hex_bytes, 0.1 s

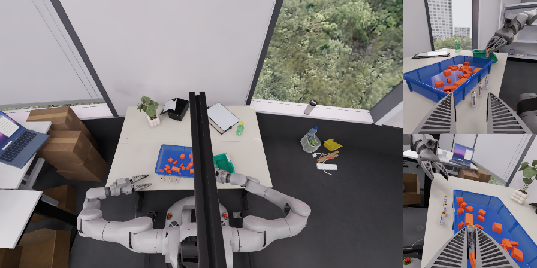R -12 1251 554, -83 42 35, 25 -29 92, 12. L -343 1280 501, 87 27 41, 42 0 -91, 59. Camera 1378, 2 82 57, 100 -2 0

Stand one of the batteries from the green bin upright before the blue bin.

8257628597AF8A2880F49800800800800800800813
